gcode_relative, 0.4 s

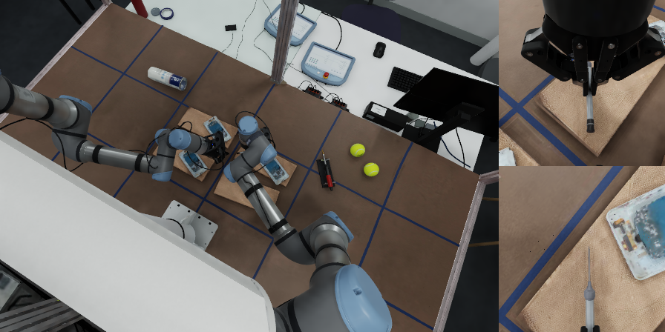R 517 -85 63, 0 0 -100, -77 -63 0, 7. L 445 -1 89, 33 -41 -85, -78 -63 0, 0. Camera 143 -292 1247, 25 13 -96, 48 -88 0

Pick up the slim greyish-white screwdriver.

T1 G91 G1 X-0.4 Y-0.2 Z-0.1 A-0.1 B0.0 C0.1 S0.0
T2 G91 G1 X0.0 Y0.0 Z0.0 A0.0 B0.0 C0.0 S0.4
